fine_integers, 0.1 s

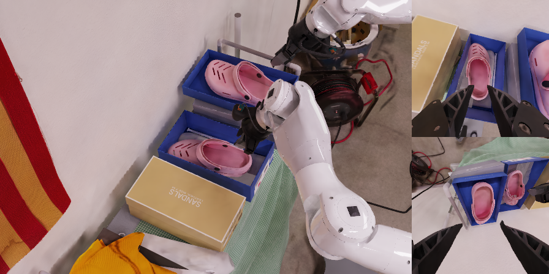R 591 -207 493, 51 2 -86, 9 99 8, 83. L 600 1 354, 49 -3 -87, 21 -97 15, 35. Camera 285 773 1469, 28 -53 -80, -88 -47 0
59108,-20720,49318,1491,26028,756,8304,60006,134,35363,29282,3696,7609,3470

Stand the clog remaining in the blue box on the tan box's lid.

59075,-20857,49140,1496,26057,732,8360,60001,118,35370,29277,3696,7605,3396
